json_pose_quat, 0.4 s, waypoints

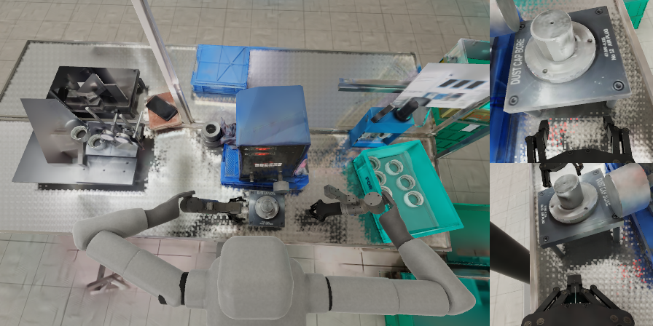R 272 -219 113, -4 85 -53, 95 -13 -28, 0. L 285 48 56, 7 -77 -64, -99 2 -13, 72. Camera 77 26 1145, 37 2 -93, 3 -100 -1
{"right": {"position": [0.272, -0.219, 0.113], "rotation": [0.403, -0.700, -0.524, -0.271], "gripper": 0.000}, "left": {"position": [0.285, 0.048, 0.056], "rotation": [0.261, 0.612, -0.666, 0.338], "gripper": 0.072}}

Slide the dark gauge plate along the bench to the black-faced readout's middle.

{"right": {"rotation": [0.402, -0.700, -0.524, -0.271]}, "left": {"position": [0.289, 0.079, 0.078], "rotation": [0.263, 0.615, -0.663, 0.335]}}
